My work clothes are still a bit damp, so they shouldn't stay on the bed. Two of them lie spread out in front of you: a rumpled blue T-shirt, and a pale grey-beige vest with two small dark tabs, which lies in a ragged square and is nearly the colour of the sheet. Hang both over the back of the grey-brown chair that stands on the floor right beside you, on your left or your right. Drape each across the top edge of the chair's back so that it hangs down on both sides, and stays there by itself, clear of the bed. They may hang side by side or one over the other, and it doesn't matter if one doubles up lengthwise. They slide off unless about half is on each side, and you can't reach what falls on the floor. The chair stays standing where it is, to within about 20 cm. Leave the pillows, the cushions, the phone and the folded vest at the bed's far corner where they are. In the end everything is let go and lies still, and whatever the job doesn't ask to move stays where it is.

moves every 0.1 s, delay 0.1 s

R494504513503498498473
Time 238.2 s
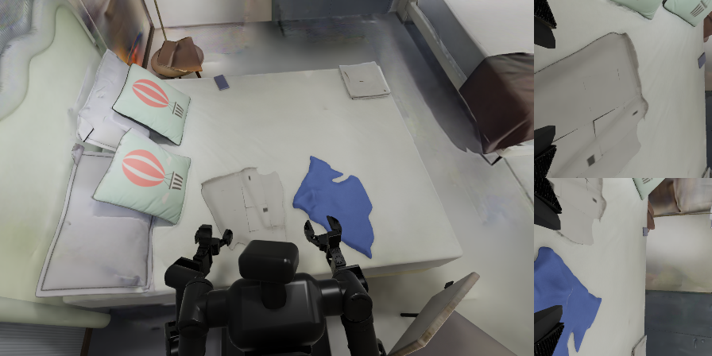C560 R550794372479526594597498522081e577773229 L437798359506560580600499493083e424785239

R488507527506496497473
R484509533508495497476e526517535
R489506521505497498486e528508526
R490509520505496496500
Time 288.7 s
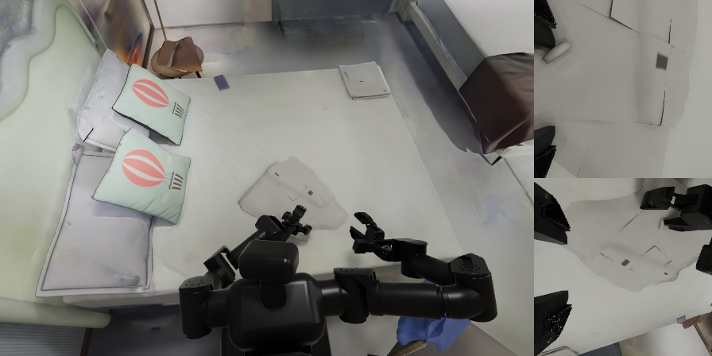C560 R590796366467557575518425564055e627689272 L537845385541575553579500439083e446781305

R470510511498502507500 L464487502500500498500
R481506507499501504500 L478489502
R480505507499501504500 L478487503501500498500e472496502
R477507510498502505500 L474483501501500497500e466495501
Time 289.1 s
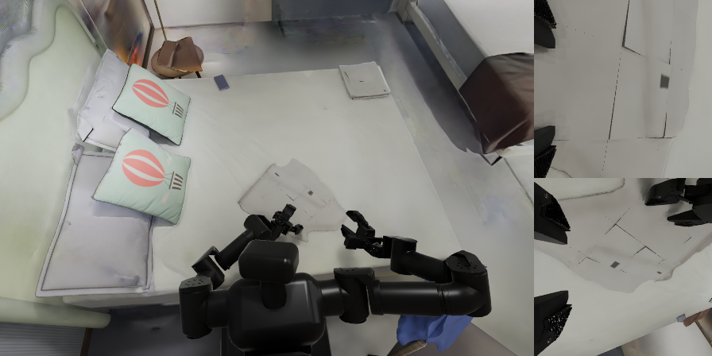C560 R581800369465556575525428565055e629695275 L527841384543574552579497439083e435781303

R470508511498501507500 L464481506
R481504508499501505500 L478486504501499498500
R481504508499501504500 L479486504
R477506510498502504500 L475482501501499498500
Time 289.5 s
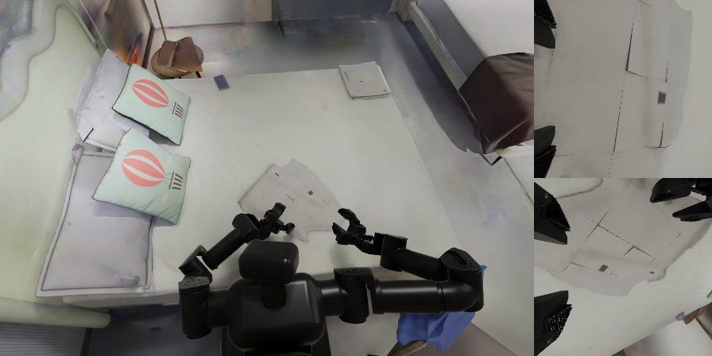C560 R572803373463555575532432566055e631703279 L516836384544573552579496439083e424780302

R470506511497501506500 L468478505
R480503508499500504500 L478486503
R481503508499501504500 L479485504501498499500
R478505509497502504500 L475482502500497499500
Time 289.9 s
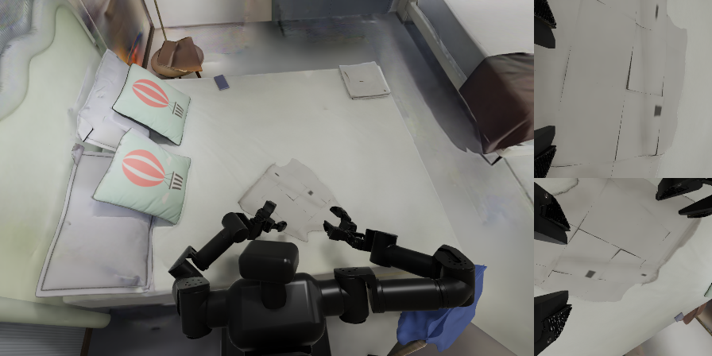C560 R563805376461556573538437568055e632711283 L506829385545571554580495440083e416778299

R471504511497501505500 L467479504501496499500
R480501508499501503500 L479484503
R480502507498501503500 L478485503501497499500
R476504508497501504500 L474481501500496499500
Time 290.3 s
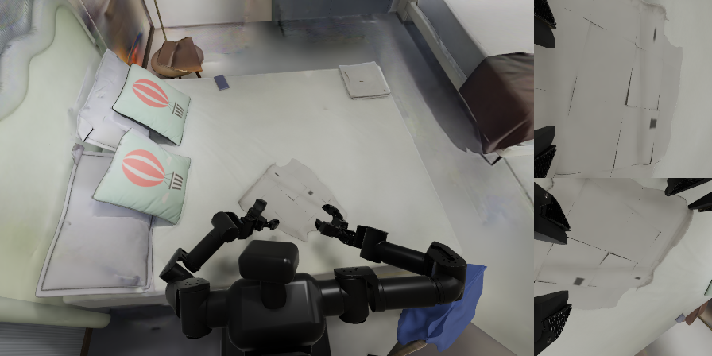C560 R553807380460557572543443570055e631720288 L494822384543571556582494444083e408776296

R470502510497501505500 L467479504501495500500
R481501507498501503500 L479485503501496499500
R480501507498501502500 L478486502501496499500
R476504507496502502500 L473483500501495499500
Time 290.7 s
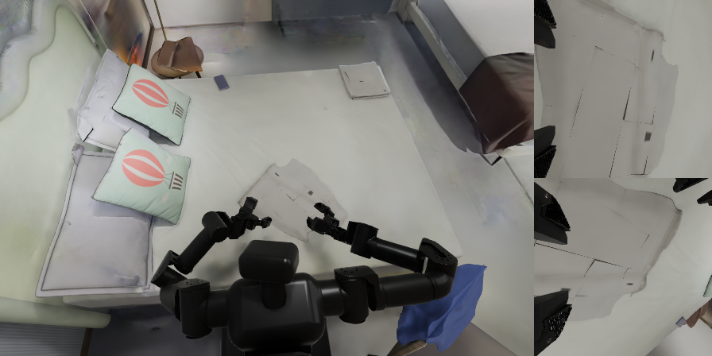C560 R545809382459558570547447571055e629728293 L486817384541570558585493448083e403774292

R470502508497501504500 L466480503502494499500e486497485
R480500506 L478487502501496499500e493500489
R482502506498501501500 L477488501501496499500
R477505507496501501500 L472485499501495499500
